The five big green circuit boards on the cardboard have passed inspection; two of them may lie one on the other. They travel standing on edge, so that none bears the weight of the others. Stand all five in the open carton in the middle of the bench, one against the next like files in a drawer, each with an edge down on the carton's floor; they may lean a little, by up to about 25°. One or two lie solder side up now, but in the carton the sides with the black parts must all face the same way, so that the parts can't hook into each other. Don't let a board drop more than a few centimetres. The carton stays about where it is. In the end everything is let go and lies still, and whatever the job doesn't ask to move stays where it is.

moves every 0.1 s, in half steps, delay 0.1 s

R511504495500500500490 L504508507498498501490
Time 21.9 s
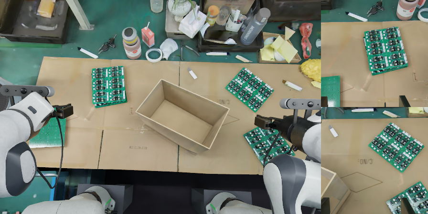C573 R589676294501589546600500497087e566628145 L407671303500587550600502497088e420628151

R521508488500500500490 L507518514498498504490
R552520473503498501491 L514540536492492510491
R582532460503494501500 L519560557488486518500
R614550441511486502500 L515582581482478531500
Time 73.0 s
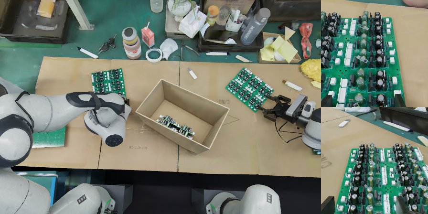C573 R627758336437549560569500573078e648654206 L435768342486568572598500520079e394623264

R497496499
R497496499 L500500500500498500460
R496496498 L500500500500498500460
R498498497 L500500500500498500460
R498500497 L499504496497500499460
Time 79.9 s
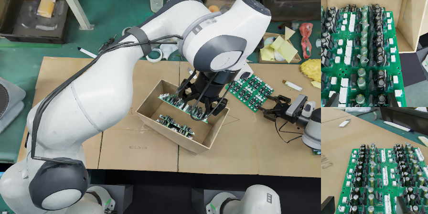C573 R626758336437550559569500573078e648653206 L522665294480592465588501452064e439616258

L500490500
L500492500
L500494500
L500494500
L499504498
L495514496
L494544499496502501490
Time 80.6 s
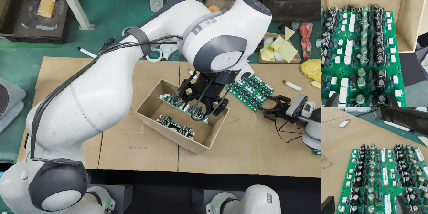C573 R626758336437550559569500573078e648653206 L522664294481592465588500452064e439616257

L492570503491502504490
L491566504491502504490
L498574511487502506490
L505580516484502505490
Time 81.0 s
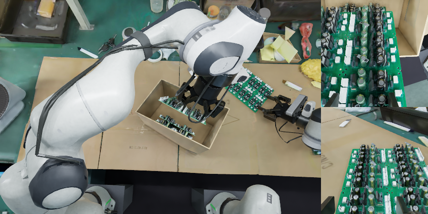C573 R626758336437550559569500573078e648653206 L521672294479590463588501452064e439617259

L510580519483502504490
L518590524482502505490
L520594527483504507490
L520586530486504507490
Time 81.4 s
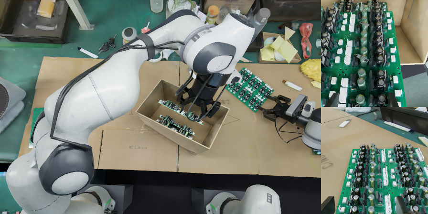C573 R626758336437550559569500573078e648653206 L521684296477586455588500453064e440622264

L523586531487504506490
L522586529487504506490
L518576527489504505490
L512580521492504506490e535550525
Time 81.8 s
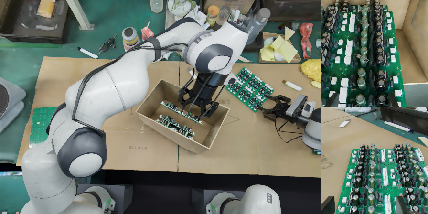C573 R626758336437550559569500573078e648653206 L523697299474582450588499453064e445630271

L507584514495504503490e525536517
L503580508
L502574496
L499550491
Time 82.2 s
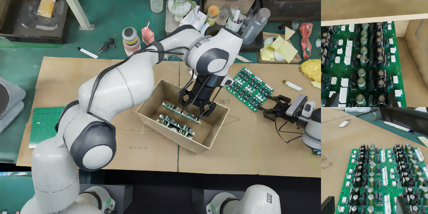C573 R626758336437550560569500573078e648653206 L524709301474581447589498454064e447635274

L493546490501506502490
L491542489503506501490
L490536492503506501490
L486536493504506502490
